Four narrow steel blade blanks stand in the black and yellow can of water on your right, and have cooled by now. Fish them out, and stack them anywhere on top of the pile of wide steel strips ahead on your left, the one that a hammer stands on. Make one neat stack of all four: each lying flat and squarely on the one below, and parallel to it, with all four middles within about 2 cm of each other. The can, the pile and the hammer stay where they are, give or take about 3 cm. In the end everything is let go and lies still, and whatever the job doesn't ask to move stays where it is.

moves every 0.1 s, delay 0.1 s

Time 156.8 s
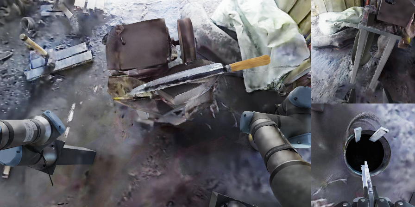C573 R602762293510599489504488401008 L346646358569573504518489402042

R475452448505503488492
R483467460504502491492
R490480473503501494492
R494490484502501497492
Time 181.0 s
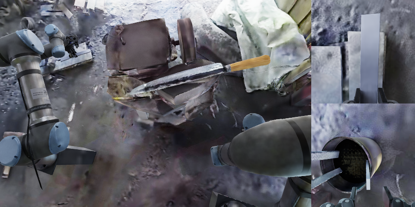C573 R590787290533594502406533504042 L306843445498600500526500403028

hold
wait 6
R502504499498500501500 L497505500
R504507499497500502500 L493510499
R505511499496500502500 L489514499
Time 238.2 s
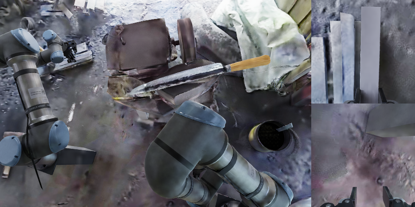C573 R512798237496593464492463407042 L303845436498600499525500403027

R509497490497503498500
R504498495
R502499498
hold
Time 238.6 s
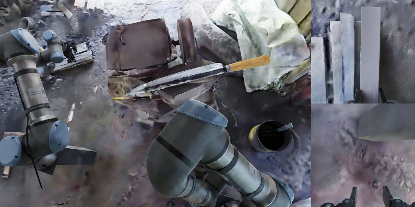C573 R515797234497592460488460409042 L303845436498600499525500403027

hold
R499501503500501501500
R499502511501502502500
R499505522503505503500
R500507538505508505500
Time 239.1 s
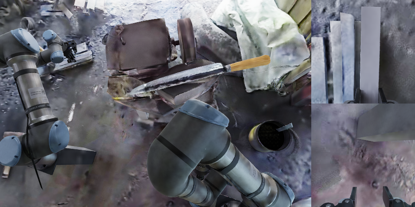C573 R515797234496592460487460409042 L303845436498600499525500403027

R504509555507511506500
R511511571509514507500
R522511587511517508500
R537510600514519507500
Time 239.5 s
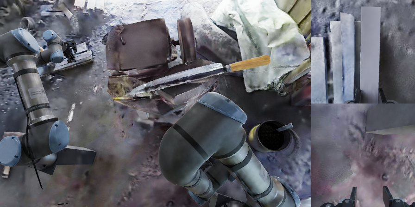C573 R516799245489593465481463409042 L303845436498600499525500403027

R555508610516521506500
R576505615518523505500
R565503589514518503500
R583500588515519502500
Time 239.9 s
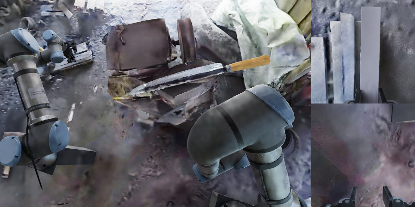C573 R527801270479595479467473410042 L303845436498600499525500403027

R602496585516520500500
R585496566513516499500
R607493565514518498500
R626489559514519496500
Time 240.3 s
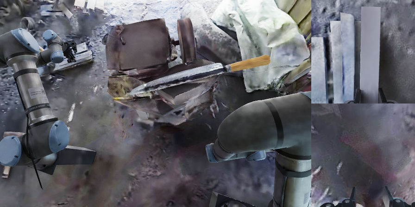C573 R547801290475597495453483413042 L303845436498600499525500403027

R604491545511515496500
R623487539512517495500
R635484529512517493500
R610487520509514494500
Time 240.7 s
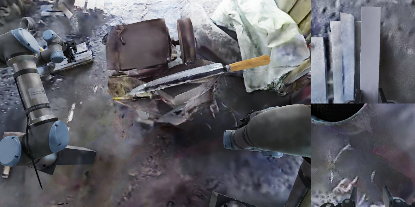C573 R578798303479597509439494421042 L303845436498600499525500403027

R622484511509515493500
R625482501509515492500
R629481493508515492500
R601484492506512493500
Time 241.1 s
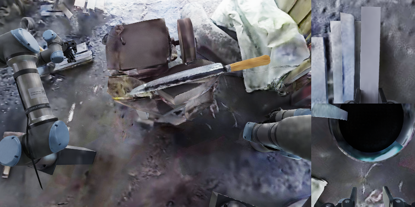C573 R603795305485597518430503428042 L303845436498600499525500403027

R593485487505511494500
R577487486504509494500
R561489487503507495500
R543492491502504496500
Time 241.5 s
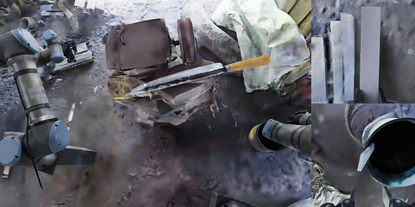C573 R629791302493597524424510436042 L303845436498600499525500403027

R526495495501502498500
R515497498
R508499500
R504499501
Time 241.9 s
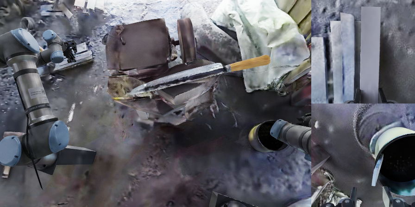C573 R634790300495597524422512438042 L303845436498600499525500403027

R502499501
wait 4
R500502500498500500500 L497502505
R499503499496501501500 L494504510
R499505498494501502500 L491506514
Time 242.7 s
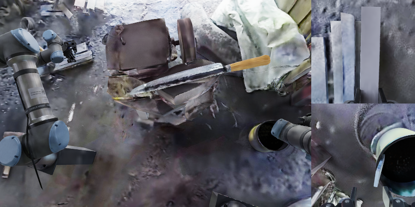C573 R635790300495597524423512438042 L303844437498600500525500403027

R498506498492501503500 L489509515
R498506498491500503500 L488510516
R498506498492500503500 L489510514
R498507497489500504500 L491514511
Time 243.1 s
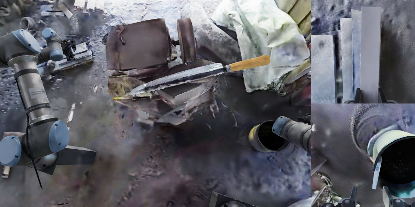C573 R635791300493598518422506437042 L300846442498600500525500403027

R498509497487501505500 L493518508
R497510496486501505500 L495520505
R496513495482501507500 L497519503
R496515494479501508500 L498516501
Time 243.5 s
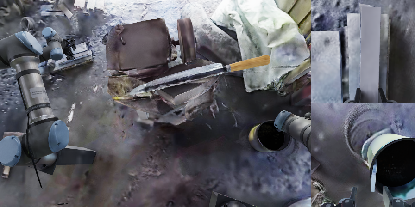C573 R635793299490599509422498438042 L299848444498600500525500403027

R495518494483500506500 L499513499
R495521495488500504500 L500509498
R495523496493500502500 L500507498
R495524497496500501500 L500506497
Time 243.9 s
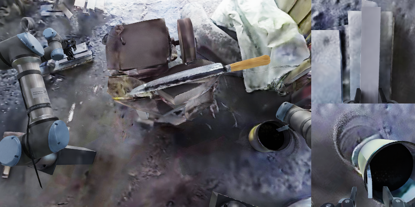C573 R634796298485599496422485439042 L298851444498600500525500403027

R496522497 L500505497499499499515
R497519498 L500505497499499499515
R498514498499500500460 L500504498499499499515
R498510499500500500460 L501503498500499500515
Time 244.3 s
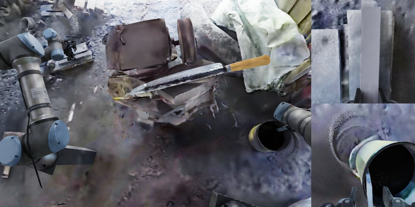C573 R633801298484599493422483439042 L298852444499600500525500403030

R499506499500500500460 L501498499500500500509
R499503499 L501492499
R499501499500500500473 L500487500
R499500499499500500489 L500482501
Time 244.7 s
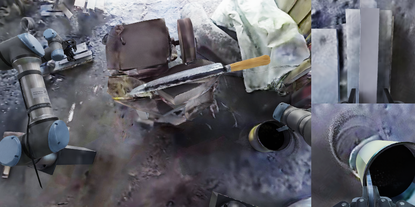C573 R633803298484599493422484439008 L298852443499600499526499403042

R499500499499500500492 L499479502
R499500499499500500492 L500479501
R499499499499500501492 L500480501
L500481501
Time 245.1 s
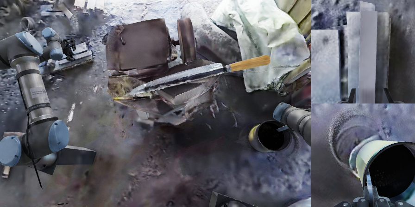C573 R633803298484599493422483439008 L298848443499600499526499403042

L500483502
L500484502
L500487502
R501497501 L500490502
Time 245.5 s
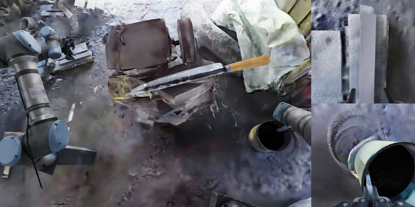C573 R632803297483598492422482439008 L298845443499600499526499403042

R501496501 L500493501
R501494501 L500494501
R501494500 L500496501
R500494500 L500497501
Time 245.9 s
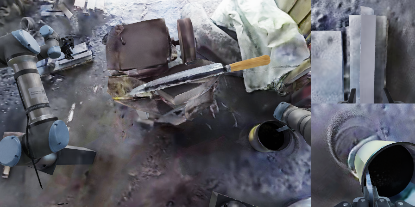C573 R632802298483598492422482439008 L298843444499600499526500403042

R500494500
R500495499
R499495499
R499495499
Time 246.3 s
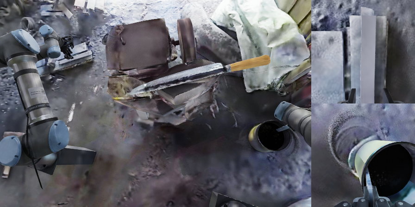C573 R633800298484598492422482439008 L298843444499600499525500403042

R499496499
R499496499
R499496499
R499496499
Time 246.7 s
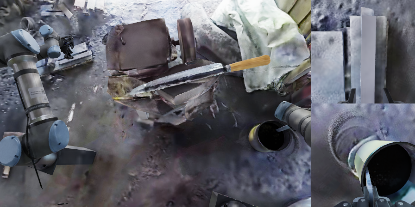C573 R633799298484598493422482439008 L298843444499600500525500403042

R499496499
R499496499
R499496499
R499496499
